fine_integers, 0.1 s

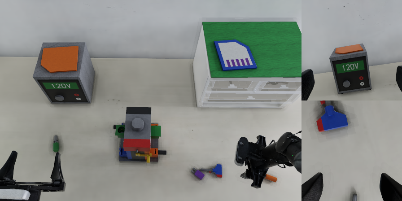R 231 -313 60, 6 19 -98, 95 -31 0, 67. L 187 297 262, 100 1 6, 2 -99 -12, 99. Camera 4 4 865, 51 0 -86, 1 -100 0
23063,-31312,5981,-24331,-17720,-2462,6739,18710,29716,26180,-20865,1223,-22147,9940

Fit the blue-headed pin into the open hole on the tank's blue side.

22974,-29291,6408,-23636,-18554,-2388,6790,18712,29713,26192,-20867,1218,-22154,9940
